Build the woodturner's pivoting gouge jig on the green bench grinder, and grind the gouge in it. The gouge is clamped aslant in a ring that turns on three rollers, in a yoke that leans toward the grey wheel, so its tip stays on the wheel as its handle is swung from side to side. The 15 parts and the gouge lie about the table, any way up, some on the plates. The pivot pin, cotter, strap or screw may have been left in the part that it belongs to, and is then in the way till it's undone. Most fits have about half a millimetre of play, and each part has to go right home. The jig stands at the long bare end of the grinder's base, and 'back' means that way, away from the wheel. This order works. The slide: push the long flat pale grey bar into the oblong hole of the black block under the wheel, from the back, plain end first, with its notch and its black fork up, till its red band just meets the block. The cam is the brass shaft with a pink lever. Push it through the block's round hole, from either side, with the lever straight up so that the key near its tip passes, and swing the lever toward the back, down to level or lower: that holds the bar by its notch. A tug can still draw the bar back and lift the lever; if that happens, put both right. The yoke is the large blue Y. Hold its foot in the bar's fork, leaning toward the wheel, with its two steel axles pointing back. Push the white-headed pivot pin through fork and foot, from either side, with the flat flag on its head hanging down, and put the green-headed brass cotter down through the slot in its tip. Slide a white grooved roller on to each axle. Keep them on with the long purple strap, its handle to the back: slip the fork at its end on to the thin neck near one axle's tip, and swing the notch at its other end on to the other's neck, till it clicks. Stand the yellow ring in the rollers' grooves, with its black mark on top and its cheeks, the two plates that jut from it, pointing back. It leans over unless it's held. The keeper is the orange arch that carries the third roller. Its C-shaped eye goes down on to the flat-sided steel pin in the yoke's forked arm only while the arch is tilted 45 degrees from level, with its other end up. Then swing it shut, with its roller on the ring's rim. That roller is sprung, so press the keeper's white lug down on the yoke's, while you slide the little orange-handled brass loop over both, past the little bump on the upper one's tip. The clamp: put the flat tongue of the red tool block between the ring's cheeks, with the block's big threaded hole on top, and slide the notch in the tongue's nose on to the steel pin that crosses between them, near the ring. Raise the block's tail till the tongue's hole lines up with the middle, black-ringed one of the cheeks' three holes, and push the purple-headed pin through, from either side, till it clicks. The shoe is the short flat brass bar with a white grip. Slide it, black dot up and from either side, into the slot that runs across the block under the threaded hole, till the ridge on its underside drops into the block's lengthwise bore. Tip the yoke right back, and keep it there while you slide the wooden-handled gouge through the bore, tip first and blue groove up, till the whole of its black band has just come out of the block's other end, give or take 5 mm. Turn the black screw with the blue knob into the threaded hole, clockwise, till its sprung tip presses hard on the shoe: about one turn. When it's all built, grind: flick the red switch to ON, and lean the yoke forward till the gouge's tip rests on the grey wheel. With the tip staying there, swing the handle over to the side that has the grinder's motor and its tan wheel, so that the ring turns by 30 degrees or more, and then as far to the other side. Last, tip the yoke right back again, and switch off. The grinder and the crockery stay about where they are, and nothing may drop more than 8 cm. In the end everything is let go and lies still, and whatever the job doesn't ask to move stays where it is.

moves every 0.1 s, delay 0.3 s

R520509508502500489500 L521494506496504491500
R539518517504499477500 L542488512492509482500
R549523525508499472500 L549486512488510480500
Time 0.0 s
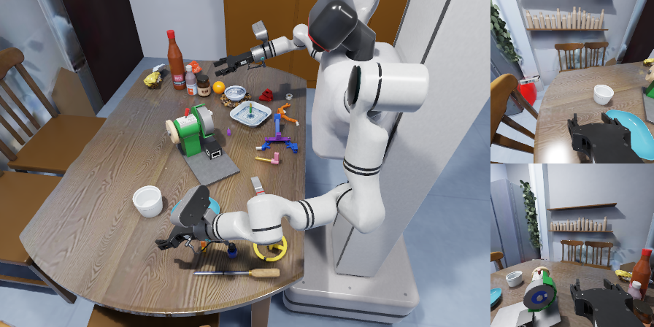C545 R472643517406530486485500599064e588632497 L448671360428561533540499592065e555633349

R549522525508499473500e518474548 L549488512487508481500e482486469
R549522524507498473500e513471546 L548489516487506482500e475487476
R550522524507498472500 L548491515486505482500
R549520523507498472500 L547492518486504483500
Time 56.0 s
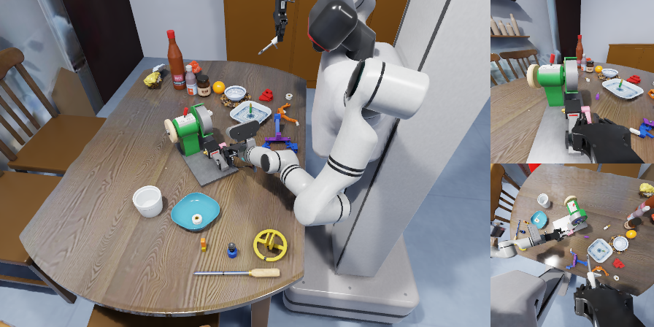C545 R526606494501600491484509598016e559543536 L483684454456551574586501551024e541630347

hold
L510500512498504499504
L520500524497508498500
L524498530497510498500
L524499528497510498500
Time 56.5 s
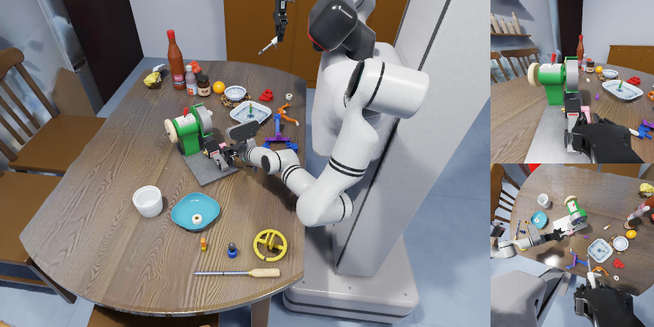C545 R526606494501600491484509598016e559543536 L485685456459553574588500548026e540630349

L526500527496510498500e490501518
L524500524496509499500e493501518
L526499524497509498500
L528501524496511498500
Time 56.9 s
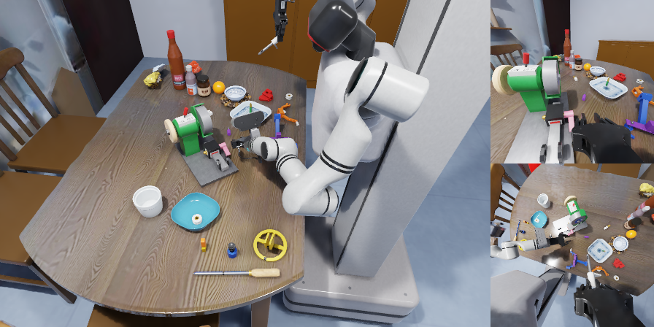C545 R526606494501600491484509598016e559543536 L495685467471558576593500536027e534629354

L527501523496510499500
L528501521495510499500
L532501520495511499500
L530500519495510499500
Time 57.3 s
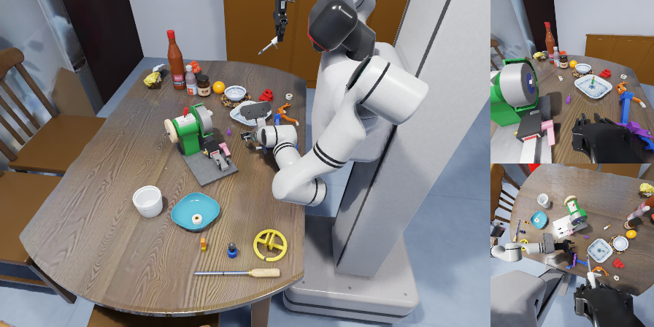C545 R526606494501600491484509598016e559543536 L504685475481562576597500525027e529628361

L529501516495509499500
L528502513495509500500e483488520
L525502510496508500500e482487518
L516501507497506501500
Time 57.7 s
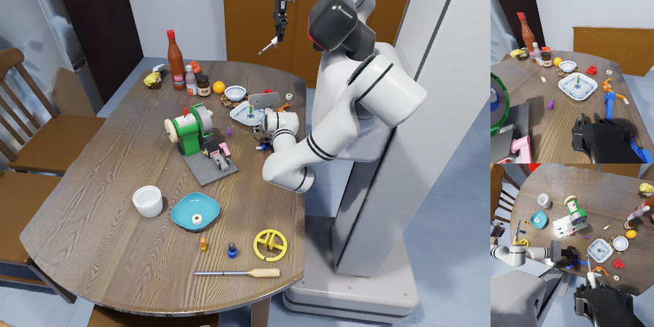C545 R526606494501600491484509598016e559543536 L517686483493568573599498511027e523625369

L512502504497504501500
L513502502497503500500
L513502502498503500500e490490509
L510502502498503500500e487488509
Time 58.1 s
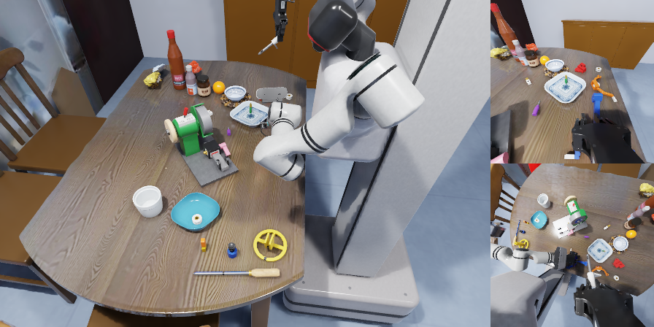C545 R526606494501600491484509598016e559543536 L524686485498572570600499503027e519622375

L506501502499503501500
L504501501499501500500
L506502499499501501500e493493505
L506502498498501501500e492492506
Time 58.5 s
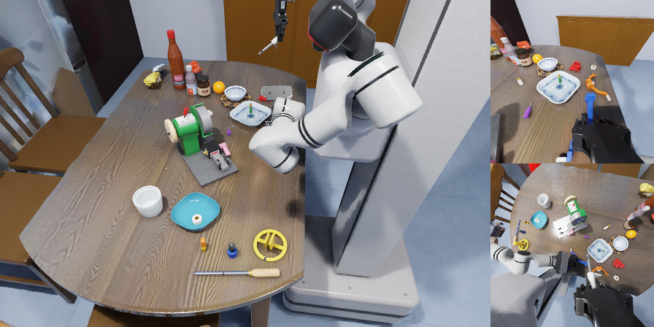C545 R526606494501600491484509598016e559543536 L528687486501573568600499500027e517620378

L504501498499502502500
L502501499
hold
hold
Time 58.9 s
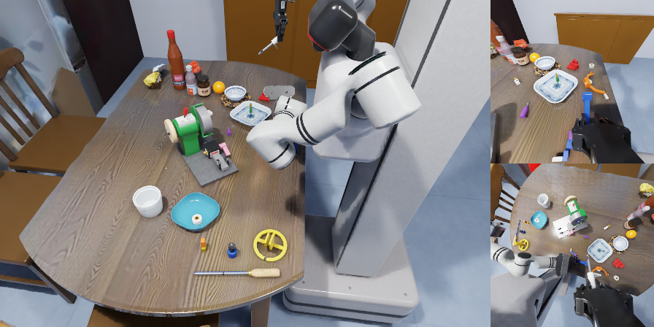C545 R526606494501600491484509598016e559543536 L530687485501574567600499499027e516618379

hold
L500503501
L500505503
L500505504
L501504505e494492509
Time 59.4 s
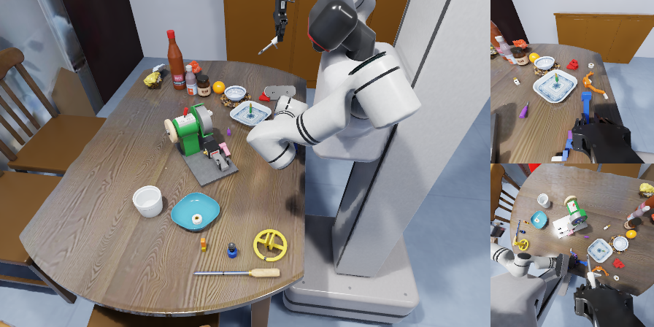C545 R526606494501600491484509598016e559543536 L530689485501574567600499500027e516618380

L501504505e493491510
L499503505
L500505505
L502505505
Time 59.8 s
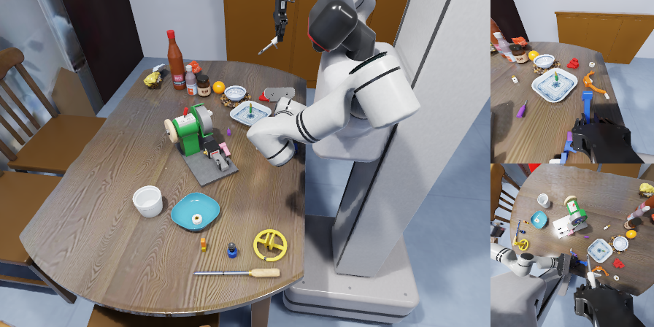C545 R526606494501600491484509598016e559543536 L530690487501574567600499500027e516617382

L502504505
L501504505e497494509
L501504505e497493510
L500503505
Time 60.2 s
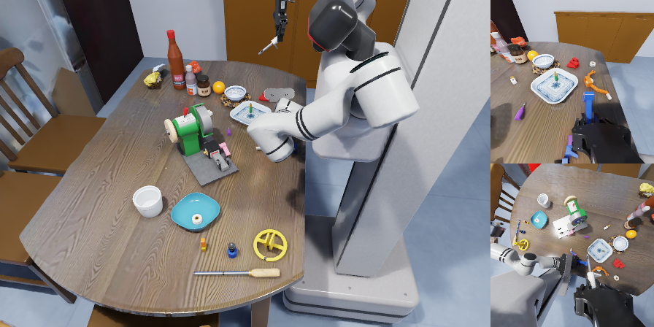C545 R526606494501600491484509598016e559543536 L530692488501574567600499500027e515616384

L501503504
L502503504
L501502503
hold
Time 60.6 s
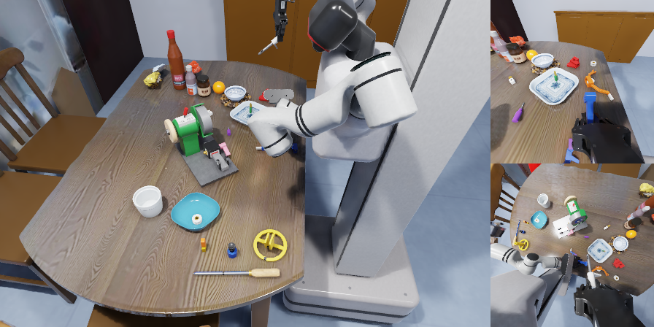C545 R526606494501600491484509598016e559543536 L530694490501574567600499500027e515615387

hold
hold
hold
L501500500500501500473
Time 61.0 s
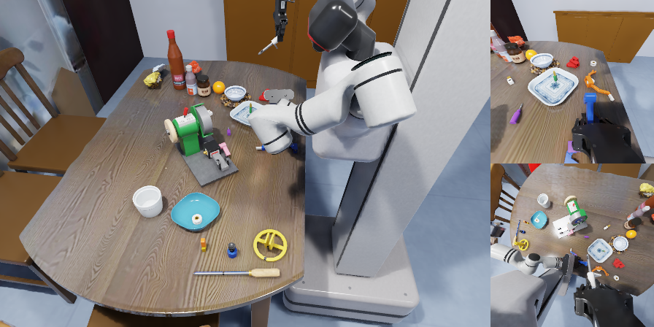C545 R526606494501600491484509598016e559543536 L530695491501574567600500499027e515614388

L500500500500501500473
L499499500500500500484
L498500500500500500487
L499500500500500500487
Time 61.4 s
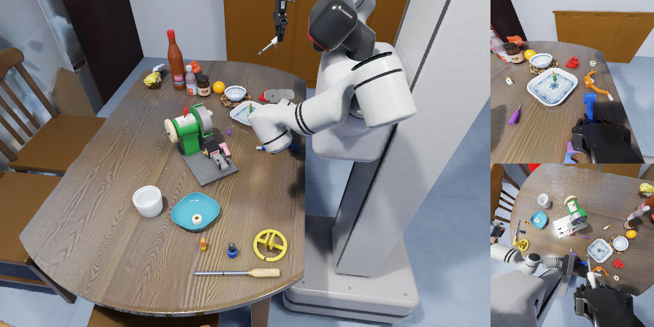C545 R526606494501600491484509598016e559543536 L530695491502574567600499498014e515614388

L499500500500500500487
hold
hold
hold
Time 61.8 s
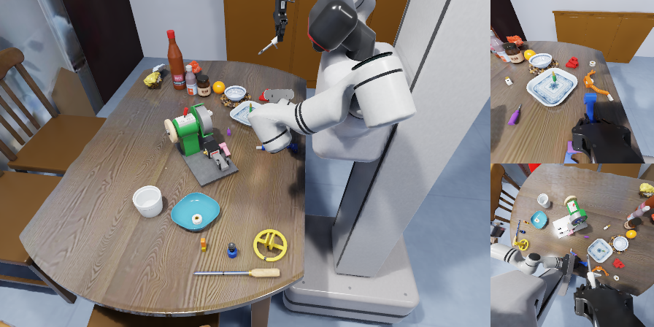C545 R526606494501600491484509598016e559543536 L530694491502574567600499498014e514613388

hold
L497489499500501502490
L495478499500503504490
L488471498502509510490
L480471494503514516490
Re505494498 L470473489504520525490
Re506493498 L464474487504525531490
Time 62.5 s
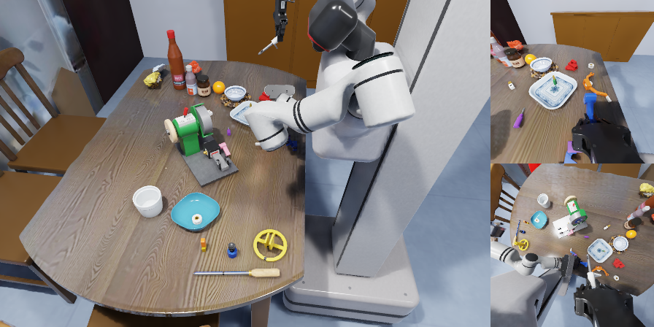C545 R526606494501600491484509598016e559543536 L528686490501573568599509489014e509608386

L462477485503527534490
L461479483502527536490
R494519490494499502490 L462484481500526537490e488482477
R488539481489498504490 L463486480498526538490e491488475
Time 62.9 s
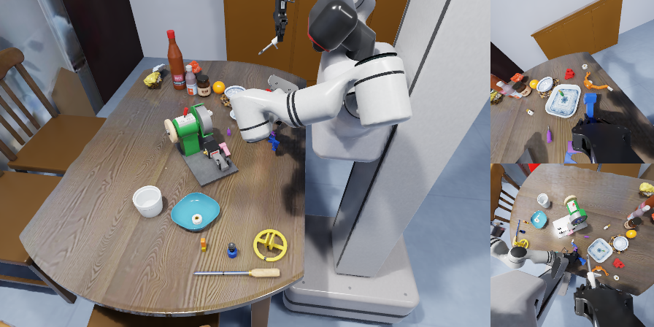C545 R526606494501600491485509598016e561543536 L517677485496570572581544461014e502599381

R488549480488500503490 L464490477496524536490
R488548479487500503490 L464492476496524536490
R488547478487499504490 L464492477494524537490
R488548478487499504490 L466493477493524538490e497493477
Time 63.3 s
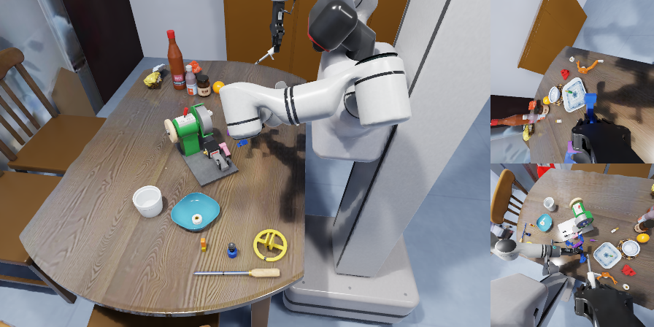C545 R522618488496598480482519596016e562549539 L503672477487567573527573437014e497591374

R488548477486499504490 L467495476491524538490e501503471
R488548476486499504490 L467501472490521535490
R488547476487499504490 L468504471488520534490
R487547476486500504490 L470507469486520533490
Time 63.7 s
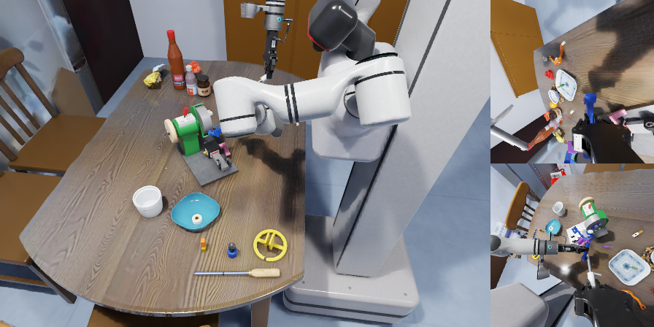C545 R516637480491592463478535591016e564566543 L489670467478565572461562432014e496587366

R487547476486500504490 L476510472486517528490
R488547476486500504490 L479511475487513524490
R487546475486500504490 L486509483491509516490e509517484
R487546475487501504490 L491508488494505510490e508514488
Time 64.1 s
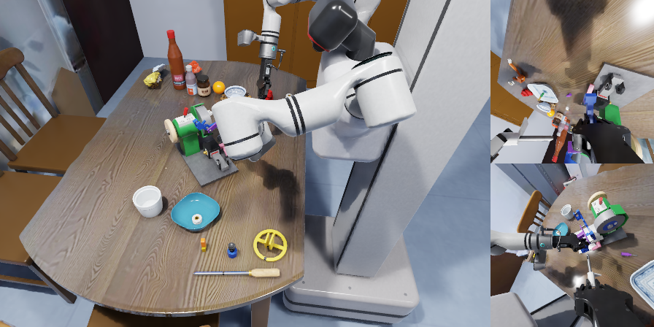C545 R511656471486583447473549583016e567587542 L477673456467566568420519443014e498590356

R487545474487501504490 L498504494498502504490
R487545474486500504490
R489538477487501503490
R492531478489501502490 L500498501e506510495
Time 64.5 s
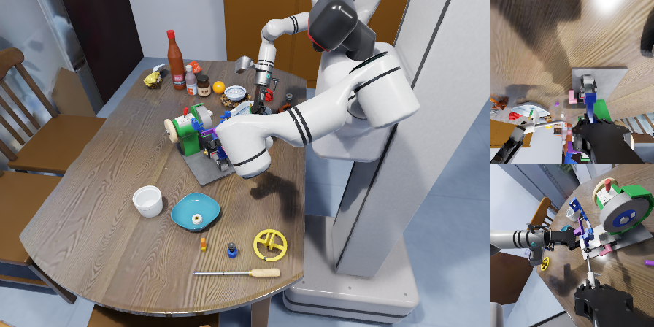C545 R505675463481572433467560573016e569606534 L473676450462567564413499450014e500595351

R494521484492501501490 L500498501e508513493
R496513488495501500490 L502502500
R497504492
R499500496
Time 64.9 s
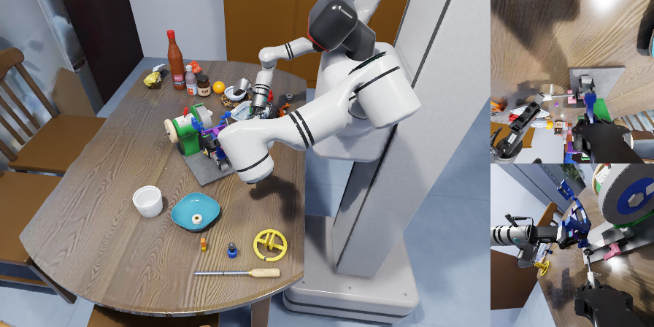C545 R501690456478561424465568565016e568618524 L473675450462566565413498451014e501597350

R499499498
hold
hold
L499502500
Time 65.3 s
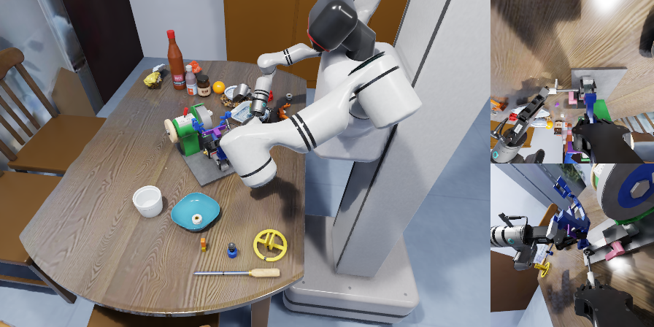C545 R501691454477560423465569564016e567620522 L473676450462566565413499450014e502599349

L499505500500500499490
L500506500
L502507500e509514496
L502507500e512518495
L502508499
L500500500500500500490
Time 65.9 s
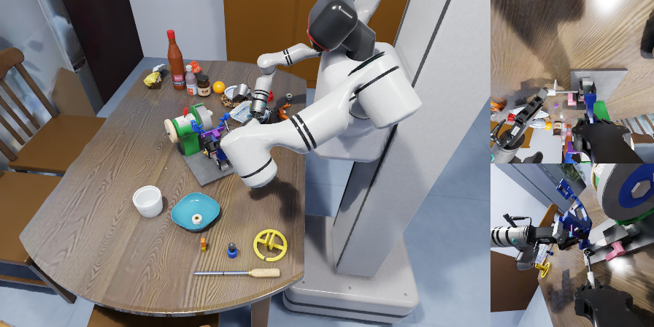C545 R501691454477559423465569563016e567620522 L473677450462566565413498451014e503600349

L500500500
hold
hold
hold
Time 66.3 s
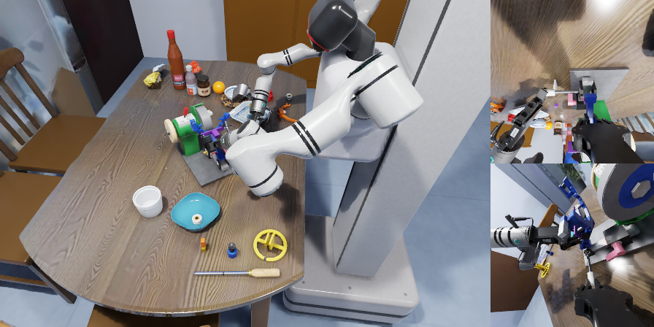C545 R500691454477559423465569563016e567620522 L472678451462566565413499451014e505603348

hold
L501500500500499499490
L501498500500499498490
hold
Le503504498
Le504506497
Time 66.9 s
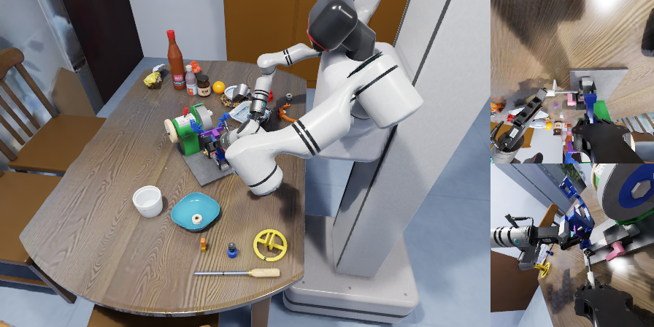C545 R500691454477559423465569563016e567620522 L472678451462566565413500450014e505603348

hold
hold
hold
hold
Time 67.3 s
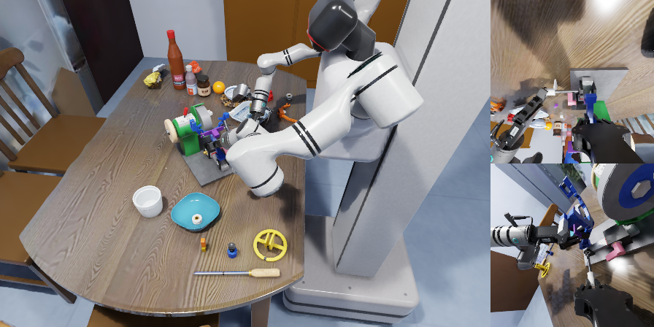C545 R500691454477559423465569563016e567620522 L472677451463566565413500450014e507605347

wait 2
L502501500503500501490
L503502499505500503490
L503506498503500502490
L502507498
L501506500e513515498
L500507500e515516498
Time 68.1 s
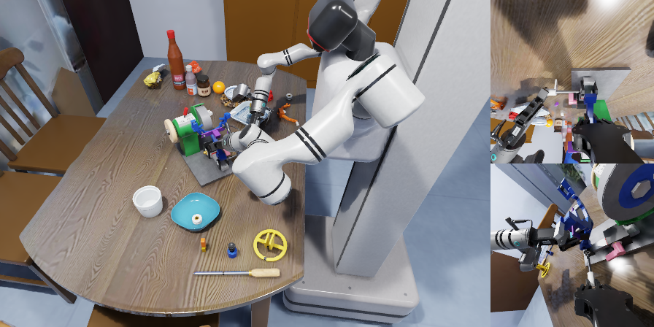C545 R500691454477559423465569563016e567620522 L473678450461563567414500450014e511609345

L500506499
L501505500
L500505501
L500505501e510510500
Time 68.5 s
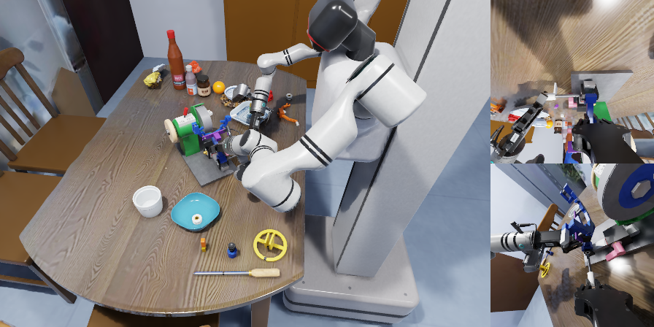C545 R500691454477559423465569563016e567620522 L473680450461563567413500450014e514613345

L500504500e511511500
L501504499
L501502499
hold
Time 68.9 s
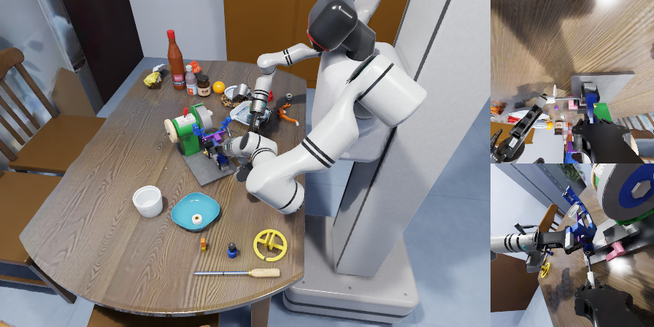C545 R500691454477559423465569563016e567620522 L473682451461562568413499450014e516615345

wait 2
R498501499
R496501499499500501490
R497500499
hold
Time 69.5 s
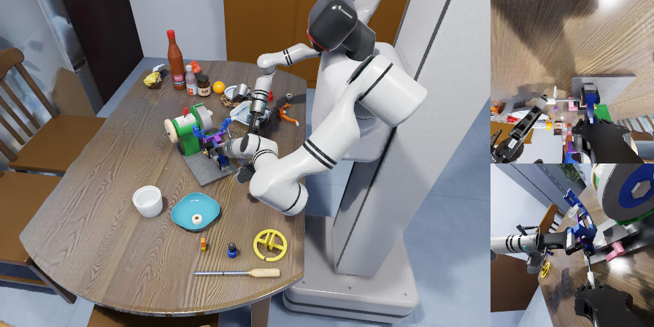C545 R500691454477559423465569563016e567620521 L473682450461563568413500450014e517616345

hold
hold
R497500498
R495500497
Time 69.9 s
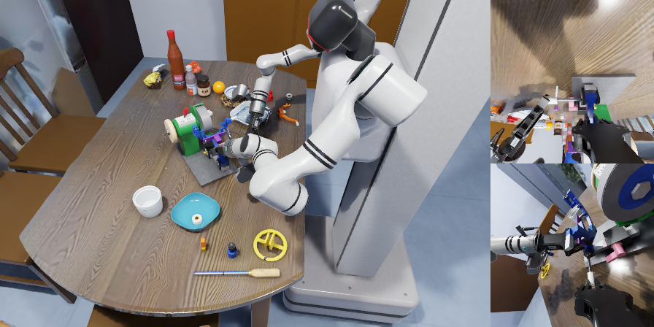C545 R499691454477558422464569563016e566621521 L473682450461563568413500450014e517616345

R495500497
R495500497
R493500497
R494500497
R495499497
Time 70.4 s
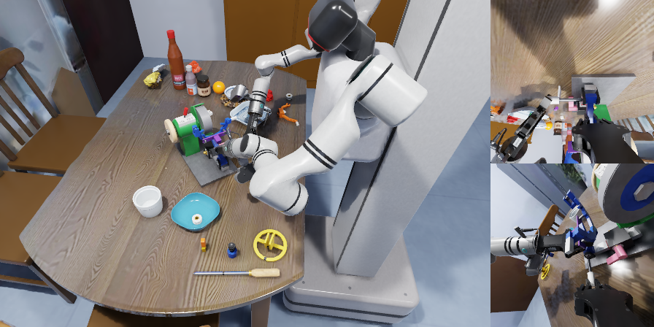C545 R498691453477558422464569563016e565621520 L473682450461563567413500450014e517616345

R494499496
R494499496
R494499496
R493499496
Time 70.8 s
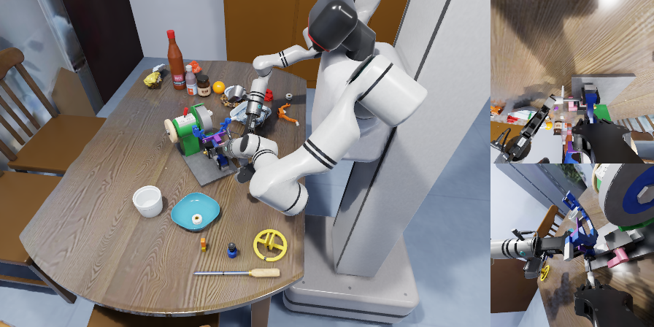C545 R496691452477559422464569563016e563621520 L473682450461563568413500450014e517616345

R494499496
R494499496
R493499496
R494499497
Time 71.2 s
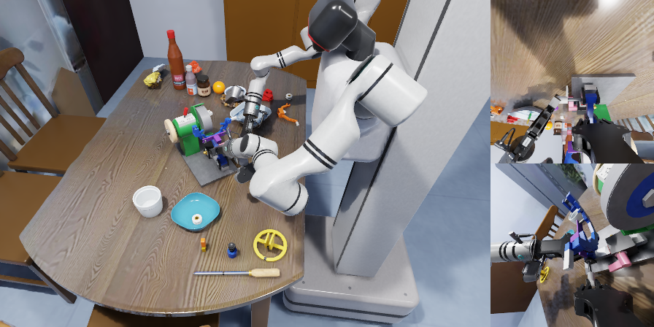C545 R494691451477559422464569563016e561621519 L473682450461563568413500450014e517616345

R494498496
R493498496
R494499496
R494499496
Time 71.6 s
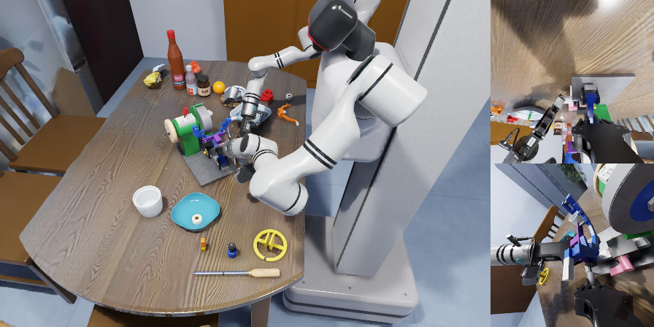C545 R491691449477559422464569563016e558621518 L473682450461563568413500450014e517616345

R493498496
R494498496
R494498496
R493498495
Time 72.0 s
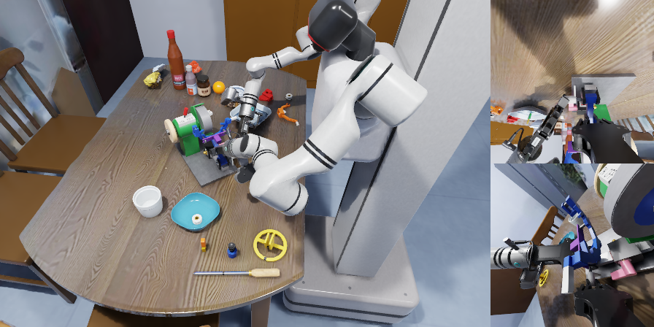C545 R490691448477559422464569563016e556621517 L473682450461563568413500450014e517616345

R493498496
R494498497
R495498497
R497498498
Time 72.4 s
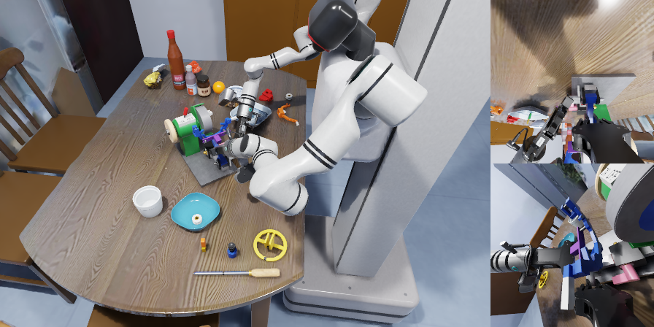C545 R487691447477559423464569563016e554621516 L473682450461563568413500450014e517616345

R497498498
R497498498
R498498498
R500500500
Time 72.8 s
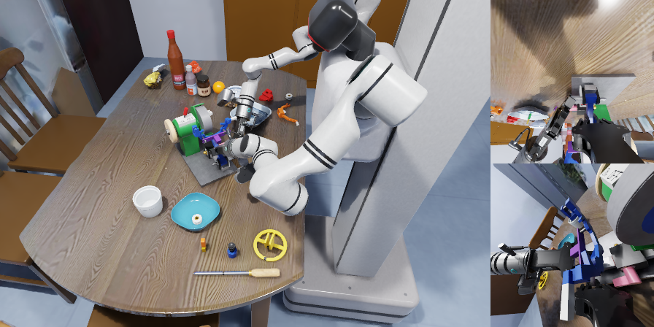C545 R487691447477559422464569563016e554621516 L473682450461563567413500450014e517616345

hold
hold
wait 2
L499501501498500498490
L499502502495500497490
